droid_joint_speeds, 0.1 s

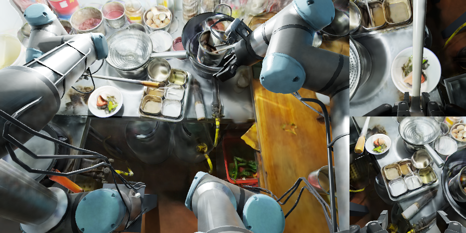R joints 70 -106 119 -107 -65 -259, 446 -123 443, 21 36 -91, 87 -50 0, 77. L joints 99 -73 108 -125 -91 -63, 524 424 268, 1 -2 -100, -95 32 -1, 23. Camera 48 16 988, 38 2 -93, 3 -100 -1

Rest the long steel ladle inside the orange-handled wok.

[0.00, 0.00, 0.00, 0.00, 0.00, 0.00, 0.13, 0.44, -0.25, 0.33, -0.07, -0.02, 0.00, 1.00]
